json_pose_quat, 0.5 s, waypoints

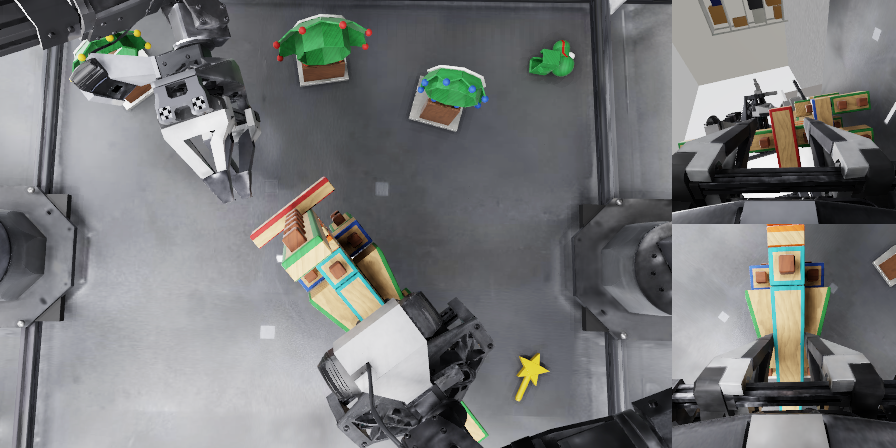R -59 -59 212, 45 29 -84, 63 -78 7, 31. L 69 90 244, -94 -28 -19, 22 -10 -97, 52. Camera -7 -11 712, 9 -1 -100, 2 -100 1
{"right": {"position": [-0.059, -0.059, 0.212], "rotation": [0.061, -0.901, -0.330, -0.275], "gripper": 0.031}, "left": {"position": [0.069, 0.090, 0.244], "rotation": [0.340, -0.510, -0.578, 0.538], "gripper": 0.052}}

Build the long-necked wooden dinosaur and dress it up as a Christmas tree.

{"right": {"position": [-0.004, -0.096, 0.208], "rotation": [0.144, -0.760, -0.594, -0.222], "gripper": 0.000}, "left": {"position": [0.068, 0.091, 0.248], "rotation": [0.341, -0.510, -0.579, 0.536]}}
